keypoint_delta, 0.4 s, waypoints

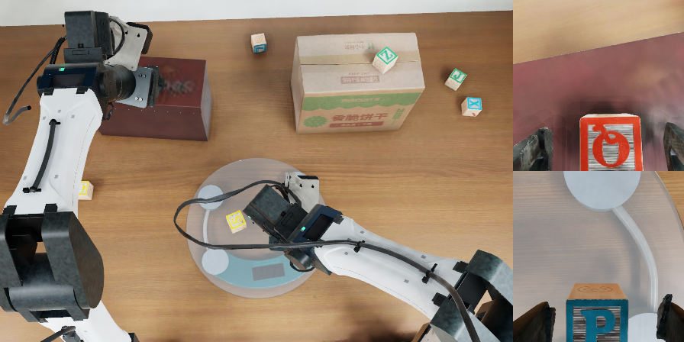R 77 848 214, 3 93 36, 100 -1 -5, 62. L -209 721 452, 13 83 55, 97 0 -24, 64. Camera 895, 0 93 36, 100 0 0

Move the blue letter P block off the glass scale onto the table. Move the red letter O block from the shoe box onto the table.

R500501500562500496439501503 L500502499440499515563500485
